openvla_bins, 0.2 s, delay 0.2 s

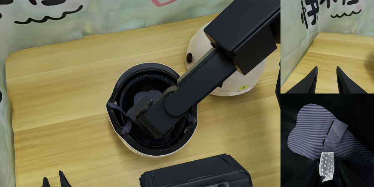R 11 71 696, -14 10 98, 71 71 4, 37. L -201 200 574, -38 -79 48, 92 -37 12, 34. Camera 726, 0 -31 -95

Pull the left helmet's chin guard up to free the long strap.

128 128 128 128 128 128 93 128 128 128 128 128 128 87
